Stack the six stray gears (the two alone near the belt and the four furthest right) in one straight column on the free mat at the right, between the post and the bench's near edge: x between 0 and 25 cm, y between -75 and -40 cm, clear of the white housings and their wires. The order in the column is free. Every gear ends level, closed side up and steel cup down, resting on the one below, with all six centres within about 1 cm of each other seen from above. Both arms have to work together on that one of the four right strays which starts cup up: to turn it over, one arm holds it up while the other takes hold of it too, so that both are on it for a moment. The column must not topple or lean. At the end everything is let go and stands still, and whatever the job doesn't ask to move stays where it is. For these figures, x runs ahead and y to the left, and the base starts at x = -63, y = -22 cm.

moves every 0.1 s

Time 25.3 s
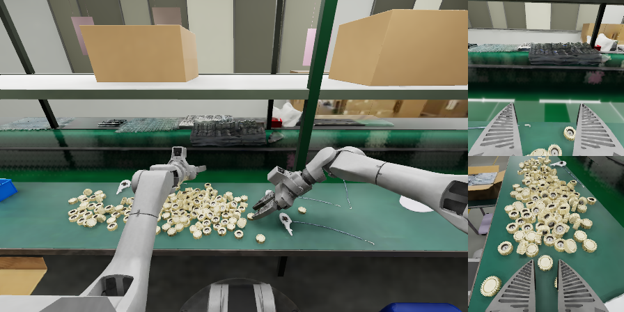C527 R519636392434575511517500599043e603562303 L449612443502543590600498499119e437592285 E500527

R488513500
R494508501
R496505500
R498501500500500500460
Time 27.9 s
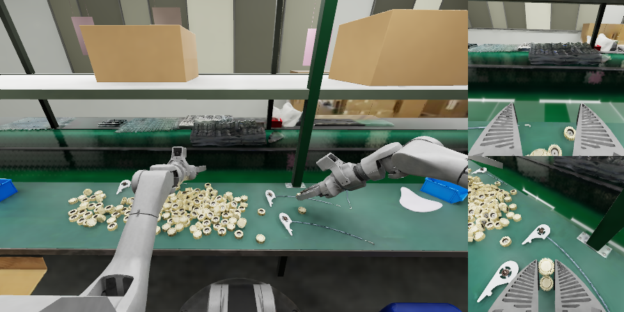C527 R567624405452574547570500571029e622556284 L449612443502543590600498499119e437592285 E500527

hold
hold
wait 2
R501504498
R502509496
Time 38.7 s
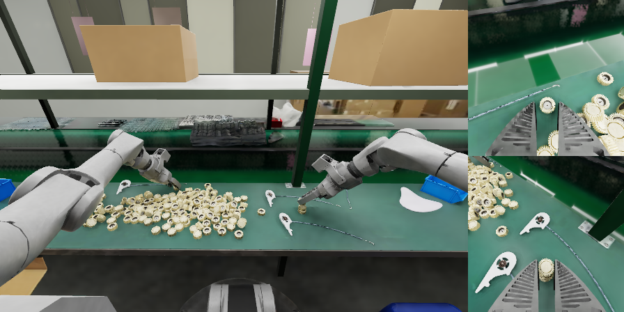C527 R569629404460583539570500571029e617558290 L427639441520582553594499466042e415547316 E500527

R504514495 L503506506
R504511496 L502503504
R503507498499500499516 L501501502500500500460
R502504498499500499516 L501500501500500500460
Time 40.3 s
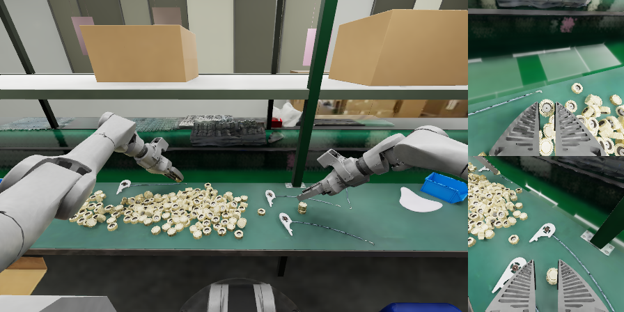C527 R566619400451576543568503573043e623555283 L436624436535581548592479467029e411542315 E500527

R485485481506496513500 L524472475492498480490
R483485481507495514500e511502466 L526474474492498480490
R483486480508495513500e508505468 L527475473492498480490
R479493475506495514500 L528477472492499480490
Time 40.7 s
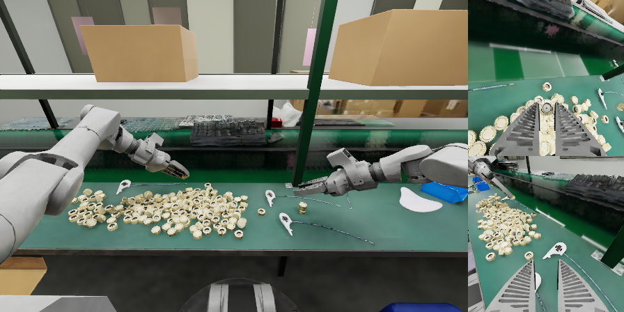C527 R558609395434559547562507578043e627555271 L447613426556572540583451473029e407540313 E500527

R478494475505495514500 L529480471492499480490
R479489478506495514500 L529481471492499480490
R480486480507495514500 L529483469491499480490
R480486481507496515500e494522481 L522482470491498480490
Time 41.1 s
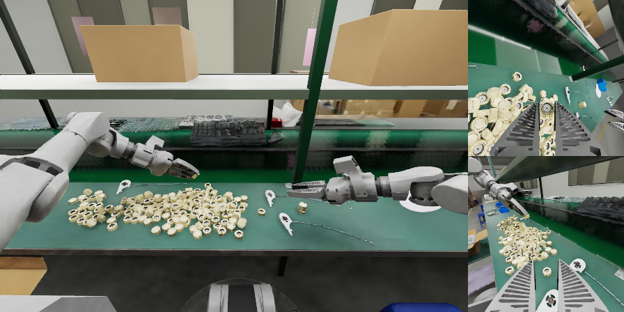C527 R549601387421538547555510583043e628557263 L461604415575558534566428479029e403539310 E500527

R480486482507496515500e489531482 L523478469490497479490
R478496477505495515500 L525480468490497478490
R477491480507495515500 L526482466490498478490
R478484484508496515500 L528486465490499479490
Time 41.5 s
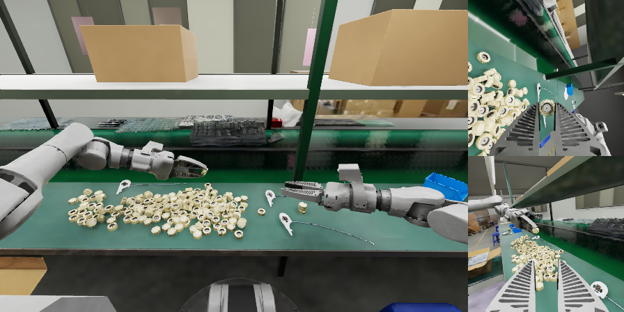C527 R542596381413519545548512587043e624566258 L471595406587538531544411488029e398539305 E500527

R477484483508496515500 L527490466490499481490
R477485482507495515500e476532494 L528491467491500481490
R477485483508495515500e473533497 L529493466491500481490
R477484485508496515500 L531491466491500481490e493521477
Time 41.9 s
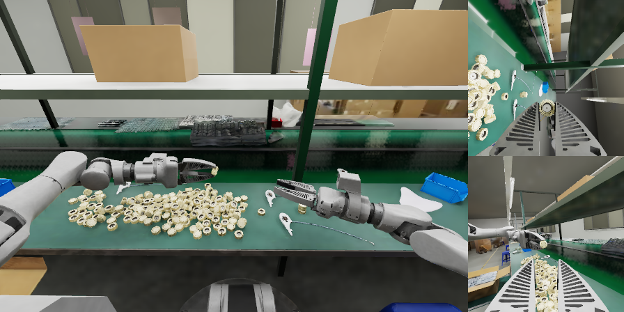C527 R533588374408495540539511591043e616578256 L482587394594515529516401500029e395550297 E500527

R475483485508496515500 L532492467491500481490e492517477
R475482487507496514500 L528490470491499481490
R475483489507496512500 L530488470492499480490
R475485496504498507500 L532493469492500483490
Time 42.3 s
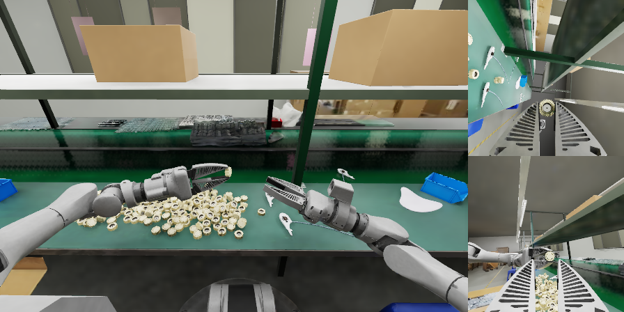C527 R523581368410473533532509594043e605588257 L496580381595489530485402512029e393559287 E500527

R474488502502499503500 L531489471493500485490
R479492502 L524492479496500491490e497509485
R485495502 L517495485498500497490
R491498501 L508496494
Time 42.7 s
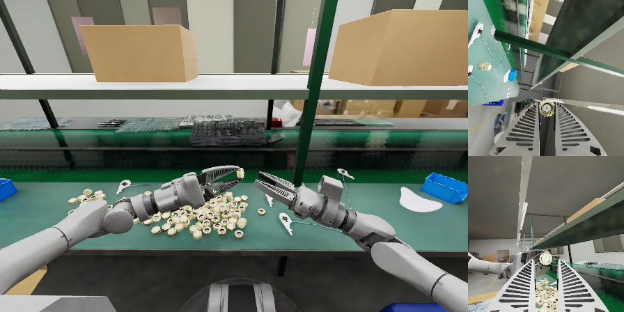C527 R517579370410471533532508594043e602589258 L504577375593481531475405517029e393563282 E500527

R495500499 L503499497
R496501499
R497501499 L501499498
R497502499 L501499498
R497502498
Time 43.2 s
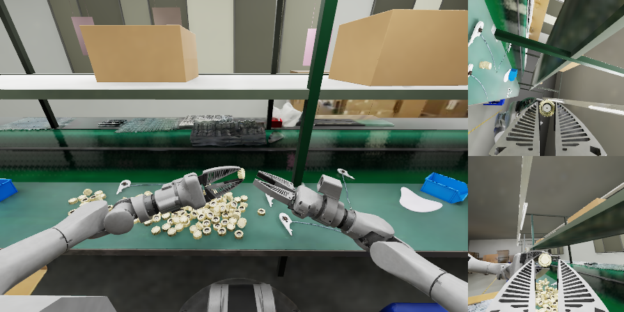C527 R516578370410471533532508594043e602589259 L505577374593481531475405517029e392563282 E500527

R497502498
R497502498
R497502498
R497502498
R497502499
R497502499
R498501499
R498501499
R498501499
R498501499
R498501499
R498501499
R498501499
R498501499
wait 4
R496499501
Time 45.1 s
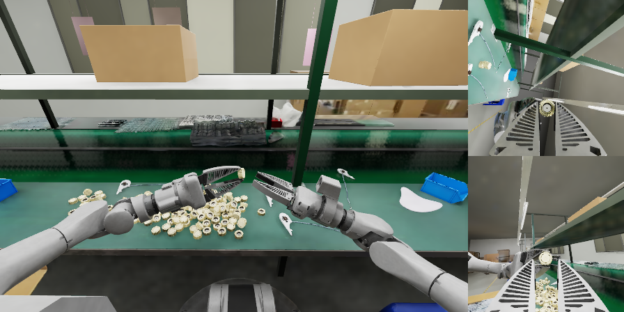C527 R516579370410471532531508595043e602590259 L505577374593481531475405517029e392563282 E500527

R492498502
R486496505
R480494507
R483493506
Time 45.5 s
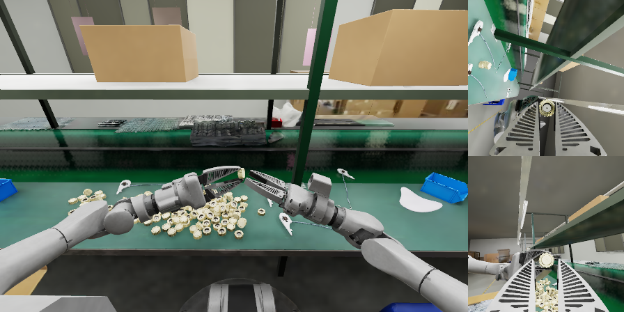C527 R510577371410471532531508595043e600590261 L505577374593481531475405517029e392563282 E500527

R488494505
R491496504
R493497503
R497498502
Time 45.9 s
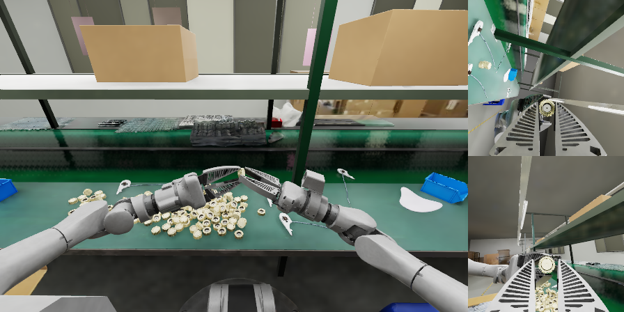C527 R506576373410471532531508595043e599591262 L505577374593481531475405517029e392563282 E500527

hold
R500499501500501500460
R500500501500501500460
R500500500500500500472
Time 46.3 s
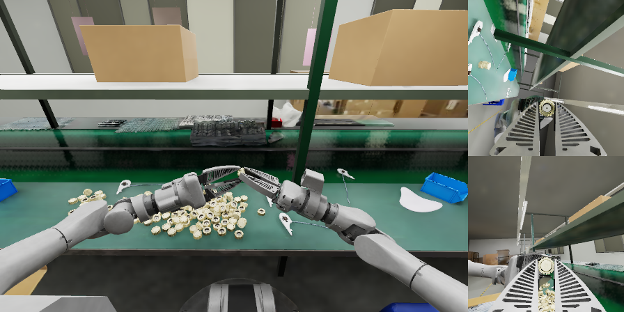C527 R506576373410471533532508595029e599591262 L504577374593481531475405517029e392563282 E500527

R501501499500500500472
R501501499500500500472
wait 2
L500500500500500500518
L500500500500500500518
L500500500500500500517
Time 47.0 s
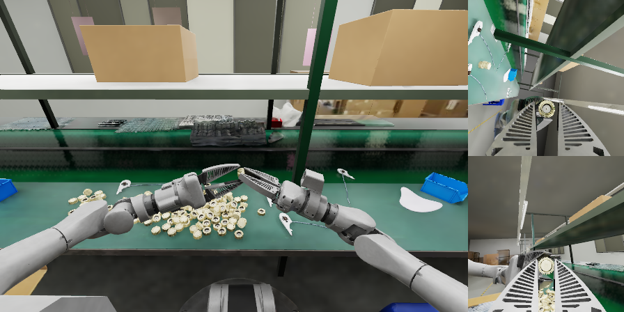C527 R506576373410471532531508595029e599591262 L504577374593481531475405517043e392563282 E500527

hold
hold
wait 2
R504499500 L494502498
R508498498 L487503496
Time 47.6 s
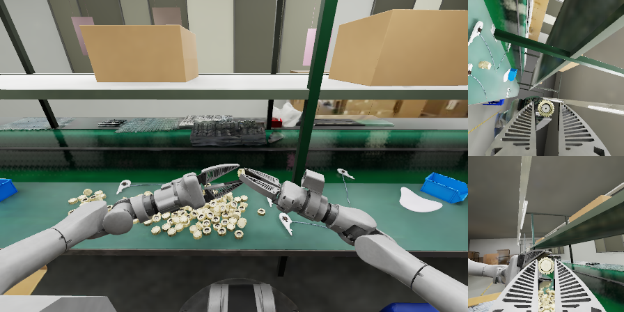C527 R507576372410471532531508595029e600590262 L503577374593481531475405517045e392562281 E500527

R515498500499500499490 L478508498501500502500
R520499502499500498490 L472512502501499504500
R523506508496502493490 L474515513501498512500
R525512513493504489490 L479517521501497519500e487470503
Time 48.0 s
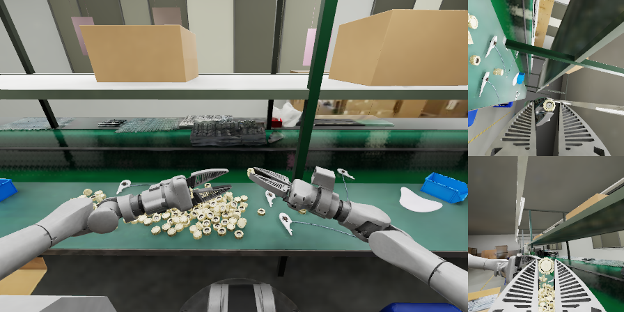C527 R515577375409478535534509594029e605587261 L494583376594492532486402516045e389558281 E500527

R525514514492504486490 L482515527502496522500
R524515514491504485490 L483513528502495523500
R524515515491504485490 L484512529502496522500
R523516515491504485490e520476504 L486513528502496522500
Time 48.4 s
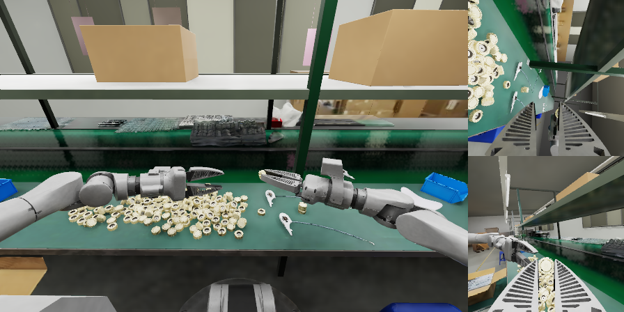C527 R525583381409501542542512590029e616576261 L488591386590521538517403515045e386547283 E500527

R524516516492504485490e517477506 L487511529503496522500
R523516515492504485490 L488511528503496522500
R523514517492504485490 L489511529502496522500
R523512518492504485490 L489511529502496522500
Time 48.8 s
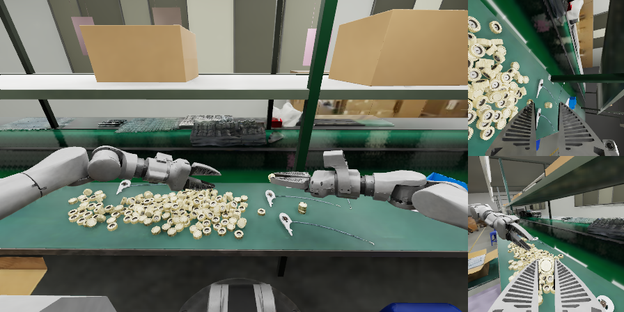C527 R533589387414522546549513586029e622568263 L483598396579545542542411515045e385542285 E500527

R523512518492504485490 L491510529503496522500
R523512517492504485490 L492510529503497522500
R523512518493504485490e497493523 L493510530503497522500
R523511519493505485490e494496526 L494508531503497521500
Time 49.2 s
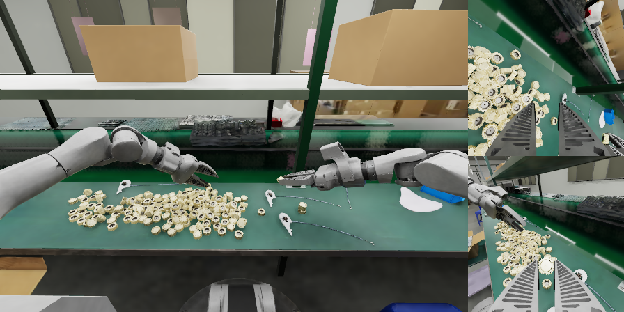C527 R544597394425547547558511581029e623562272 L478607408555569548571432517045e390540295 E500527

R521510518493505486490 L495508530503497521500
R521511518493504485490 L494509530503496521500
R522509520493504485490 L495509530502496521500
R522506521493505486490 L495509530502496521500
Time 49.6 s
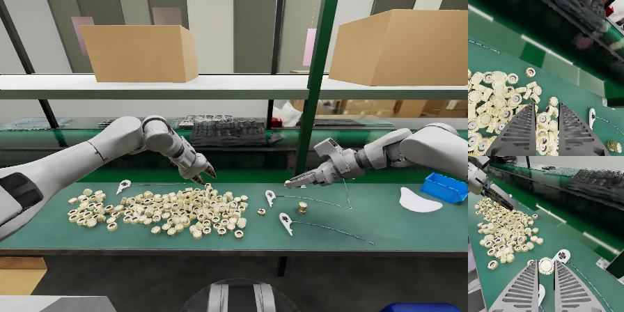C527 R553605400441567544564507576029e620560284 L473614419528581551588457520045e400539307 E500527

R522506520493505486490 L496508531503497521500e535483535
R521508519493505486490 L496510530502497521500e538465537
R520507518495504488490 L493504535503496521500
R518507517496503490490 L492496540505495521500
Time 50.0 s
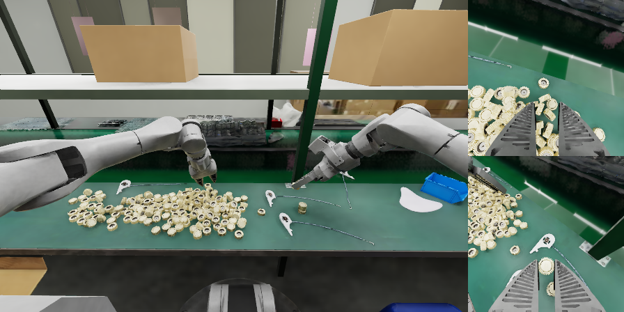C527 R562612406457581540569501572029e615556295 L469624428499585552596487524045e416530320 E500527

R514512508497502495490 L495504538505497517500e558472527
R510514501 L497509538504498512500
R508515497 L499512526502499506500
R506514496 L502514513
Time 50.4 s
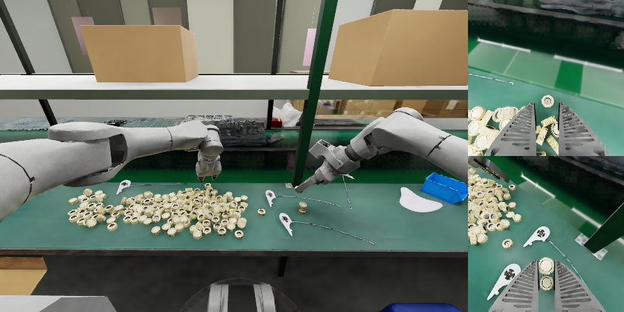C527 R566617407460583539570500571029e614556296 L467628440485582555596499527045e434525328 E500527

R503506498 L501509505
R501502499 L500504501
hold
hold
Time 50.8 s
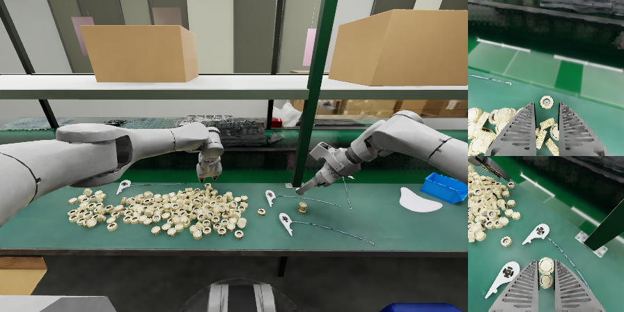C527 R566618407460583539570500571029e614557295 L467629440485582555596500527045e436526328 E500527

hold
hold
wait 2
R502504498 L499505502
R504508496 L498510505
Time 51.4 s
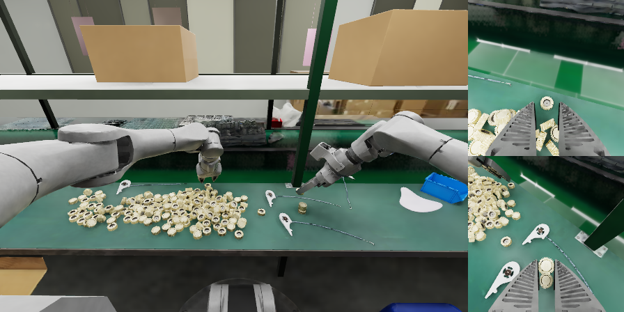C527 R567619406460583539570500571029e615557294 L467631441485582555596500526045e438526328 E500527

R508519492 L498520508
R510526489 L498525511
R509525489 L499522508
R506519492 L500515505
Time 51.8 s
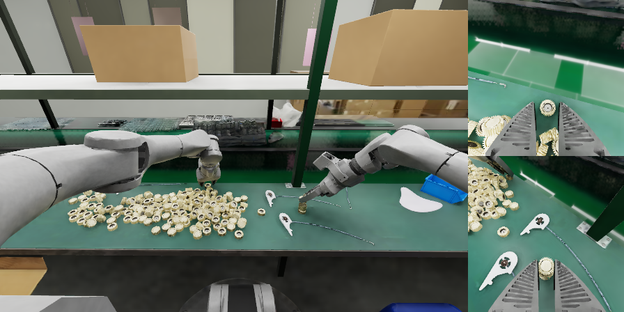C527 R570627403460583539570500571029e616560290 L466638445485582555596500526045e447529329 E500527

R503512496 L501509503
R502508498 L501506501
R502505499500500499516 L501503500500500500460
R502502499500501499516 L500502500500500500460
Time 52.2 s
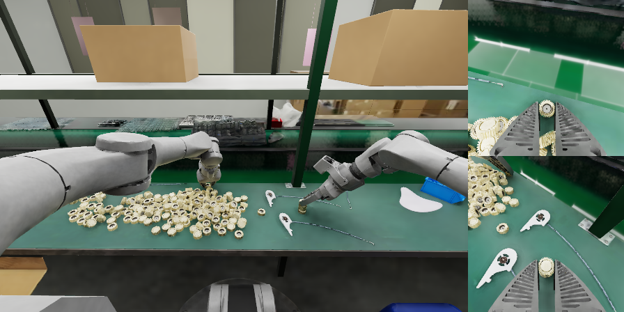C527 R570629402460583539570500571034e617560289 L466640446485582555596500526029e451530328 E500527

R501501499500500500516 L500501500500500500472
R501502499 L500501499500500500472
R501502499 L500501499500500500472
R502502499
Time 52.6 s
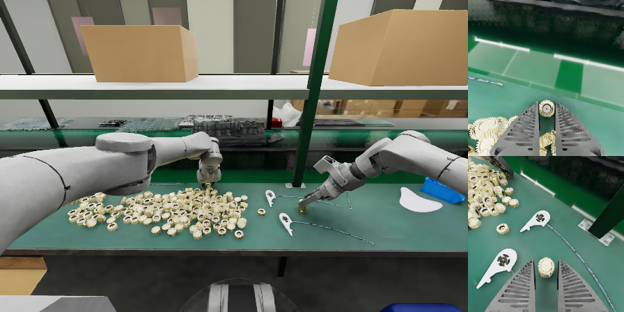C527 R570629402460583539570500571043e617560289 L466640446485582555597500526029e450530328 E500527

R501502499
R501498499 L500494500
R501494499 L500488500
R501484497 L502473497500500496490
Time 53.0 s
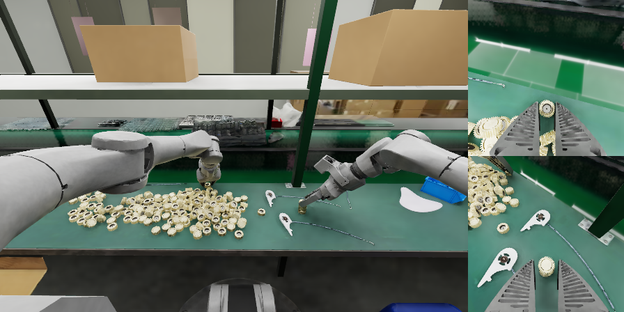C527 R571629402460583539570500571043e617560289 L466639445485582555597501526029e449530329 E500527

R499475497 L504462493500501492490
R493473493503499505500 L503460488500502485490
R486474488505497510500 L504465483499502480490
R486484482506496512500 L503470479499502479490
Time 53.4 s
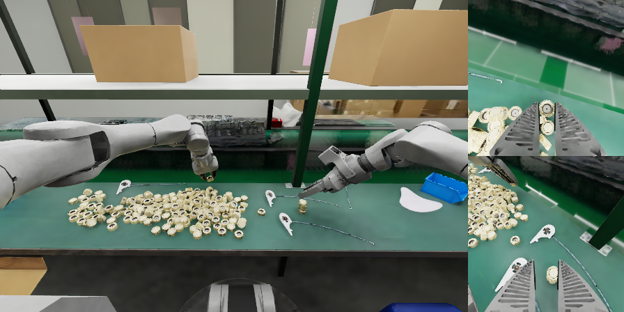C527 R566615399451576543568503573043e621557283 L471624439506584554595478523029e424524324 E500527

R484486481507496513500 L506473476499503479490
R484490480507496513500 L507477473499504479490e452494474
R483491480506495513500e506509468 L507479472499503479490e458497473
R482491480506495514500e502514471 L507477473499503479490
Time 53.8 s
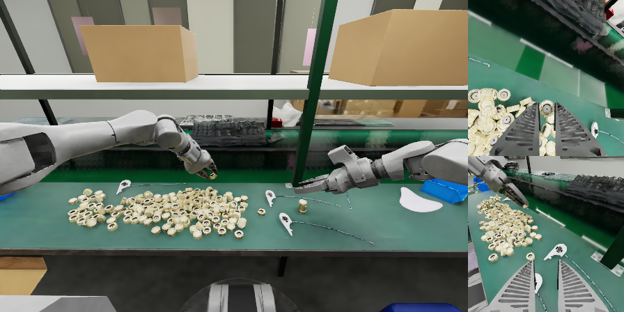C527 R558606394434559547562506578043e626558271 L476614429534578552585451518029e406522315 E500527

R478496477505495515500 L509478472498503479490
R478495477506496515500 L509481470498503479490
R480491480507496514500 L510480470498504479490
R480492480506495514500e489527480 L510482469498504479490
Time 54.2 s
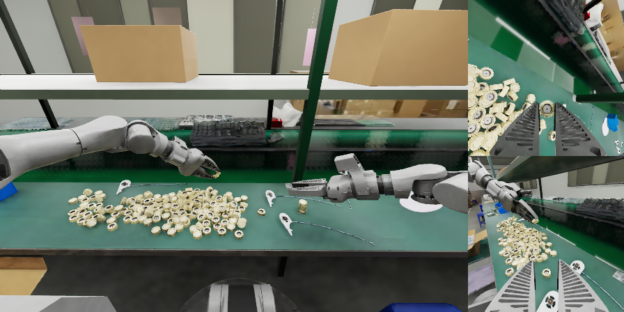C527 R550600387421539547555510583043e625563261 L481605418559565548568428515029e395524305 E500527

R479489481506495515500e484532483 L511481470498503479490
R477491481506496516500 L512483469498503479490
R478488483507496515500 L513482469499504479490
R479486484508496515500 L513483468498504479490
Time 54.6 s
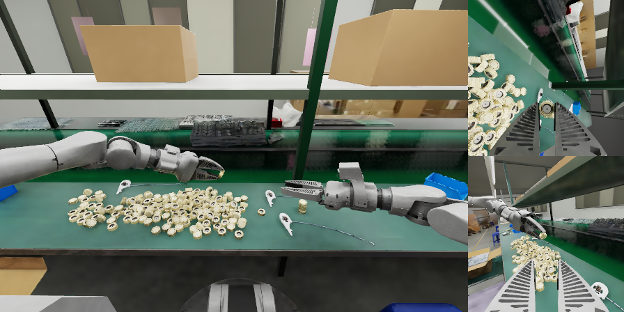C527 R541593380412516545547512588043e619574256 L487597406578545543544411513029e390527298 E500527

R479486484508496515500 L513483469498503479490
R477488484507496515500 L513483470498503478490e495519488
R477487484507496515500 L514482469498504478490e497521491
R477485485508495515500 L513489467497504479490
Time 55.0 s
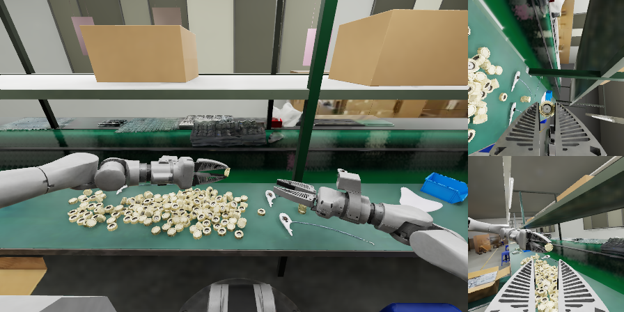C527 R532587373408492540539512592043e610584254 L493588394590519538515402513029e388533294 E500527

R476484487509495515500 L514488468497504479490
R476483489508496513500 L515485469498504479490
R475484489507497512500 L516485469498504479490
R475487495504498507500 L517485470498504481490
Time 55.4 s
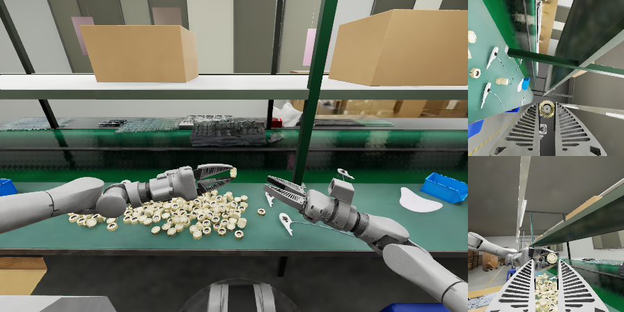C527 R523581368410473533532509594043e600591256 L499581382594493533487402515029e389541293 E500527

R474490502501499503500 L518486471498503482490
R480492504 L515488479499502489490
R485496502 L513493486499501496490
R491499501 L506494495
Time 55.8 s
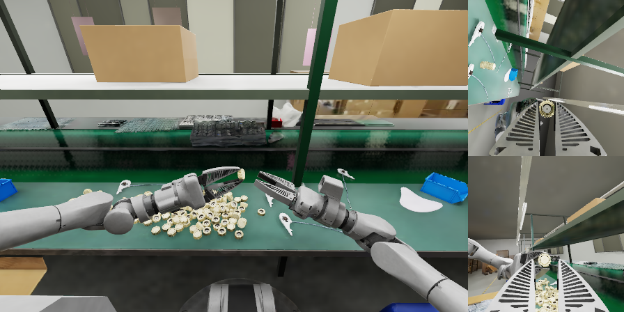C527 R517578370410471533532509594043e598592257 L504578374593481531475405517029e390545293 E500527

R494501500e503498503 L501497500
R496502499e504498502 L499498502
L500498502
L500498502
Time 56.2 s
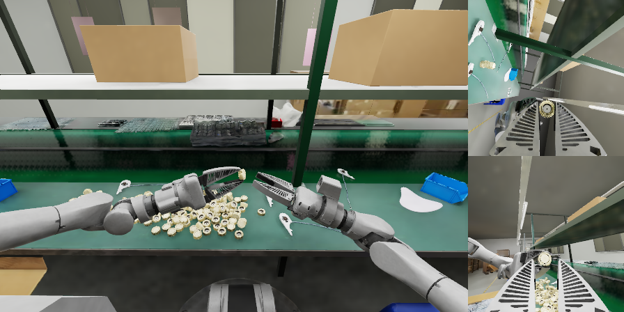C527 R516579369410471533532509594043e598592257 L505578373593481531475405518029e390545292 E500527

L500498502
L499498502
L499498502
L500498501
L500498501
L499498502
L499499502
L499499502
R494499502 L499499501
R487497503 L499498501
R481495504 L500498501
R477495505 L500498501
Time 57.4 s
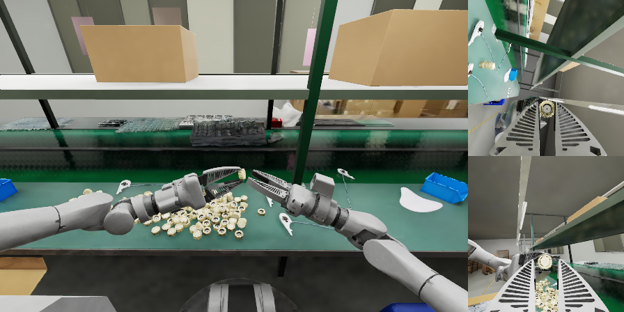C527 R511577371410471533532509594043e597593259 L505577374593481531475405518029e390545292 E500527

R482495505 L500498501
R487496503 L499498501
R492499501 L499498501
R496501499 L500499501
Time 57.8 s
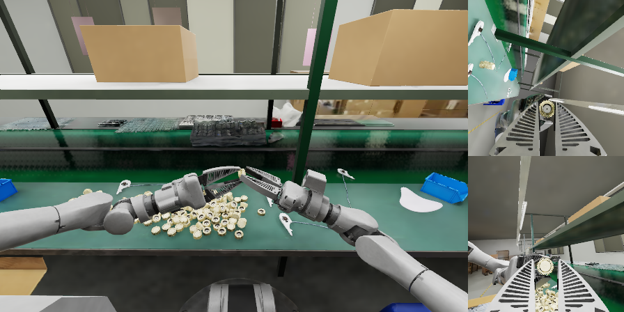C527 R507576373410471533532509594043e595593260 L505577374593481531475405517029e390545292 E500527

R498502499500500499460
R498502499500500499460
R499502500500500499472
R499502499500500499473
R499502499500500499473
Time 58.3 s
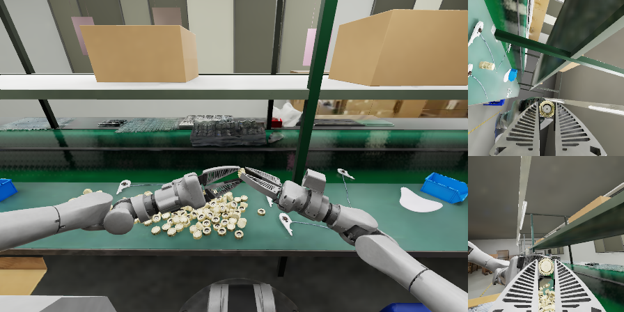C527 R507575373410471533532508594028e595593260 L504577374593481531475405517029e390545292 E500527

R499502499
R499503499
R499503499 L500500500500500500518
R499503499 L500500500500500500518
R499503499 L500500500500500500517
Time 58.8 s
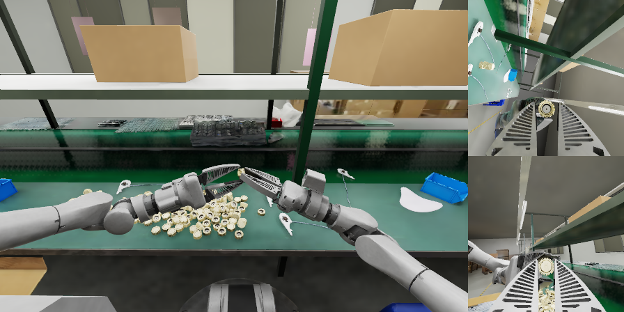C527 R507575372410471533532508594028e595593260 L504577374593481531475405517043e390545292 E500527

R499502499
hold
hold
hold
R503499499 L494501498
